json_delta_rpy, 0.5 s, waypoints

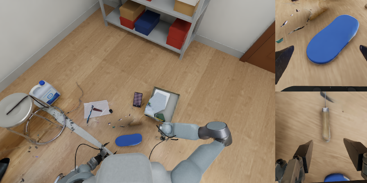R 307 -248 115, 1 1 -100, -98 18 0, 51. L 244 180 125, 60 -64 -47, -73 -68 0, 100. Camera 74 -41 1481, 45 -1 -89, -6 -100 -2

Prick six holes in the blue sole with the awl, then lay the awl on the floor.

{"done": true}
